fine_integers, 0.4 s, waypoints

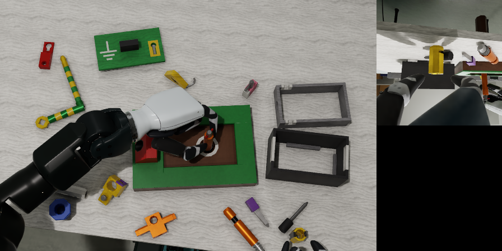R 323 -188 71, 85 14 -51, -17 98 -2, 39, tips -6 63 201, 1 117 198, -12 80 139, -35 88 135, -57 99 133. L 493 -2 84, -33 -62 -71, 85 -53 7, 16, tips -15 90 186, -7 160 172, 5 111 123, 28 117 119, 51 127 115. Camera 196 -3 1006, 33 5 -94, 14 -99 0
32348,-18846,7116,-1948,20965,796,3870,-563,6264,20116,52,11653,19812,-1205,8008,13850,-3493,8837,13462,-5730,9932,13338,49262,-153,8403,22614,12166,-8844,1650,-1470,9003,18646,-690,15964,17241,488,11109,12334,2801,11729,11882,5127,12724,11506

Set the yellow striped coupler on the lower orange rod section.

33347,-19239,5973,-2002,20780,749,4431,-572,6349,20104,51,11643,19810,-1205,8008,13849,-3493,8837,13462,-5730,9932,13338,49243,-54,8207,22612,12222,-8879,0,-1493,8961,18633,-690,15880,17227,488,11109,12334,2801,11729,11882,5127,12724,11506
